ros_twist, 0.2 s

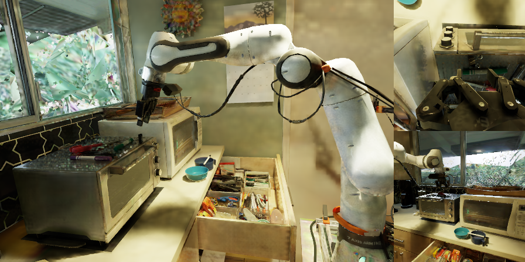R 746 -37 335, 33 5 -94, -15 99 0, 57. Camera 198 756 503, 37 -90 -22, -93 -36 -5

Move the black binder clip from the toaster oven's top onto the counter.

twist: {linear: {x: 0.023, y: 0.012, z: -0.053}, angular: {x: 0.00, y: 0.00, z: -0.03}}
gripper: {position: 0.057}
